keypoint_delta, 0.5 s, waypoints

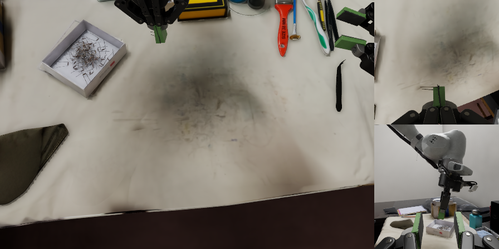R 257 596 419, -95 -26 16, 16 0 99, 44. L -30 698 473, 18 95 -25, 96 -22 -15, 0. Camera 841, 2 92 39, 100 -2 0

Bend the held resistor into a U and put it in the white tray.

R500500500500498506500498497 L446514501491503506500501506
